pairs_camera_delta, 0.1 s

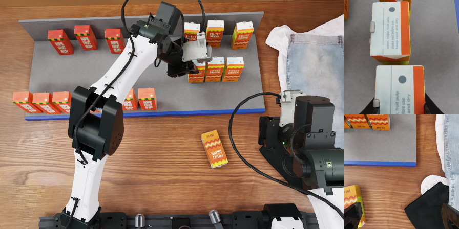R 254 19 717, -1 -28 96, 100 -3 0, 68. L 68 -142 877, 63 21 75, 3 95 -30, 29. Camera 901, -2 -31 -95

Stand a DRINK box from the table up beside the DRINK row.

R: position x=+0 y=+0 z=+0 rotation rx=+0.1 ry=-0.1 rz=+0.0 grip=+1 | L: position x=+0 y=+3 z=+10 rotation rx=-1.0 ry=-0.5 rz=+0.2 grip=+20
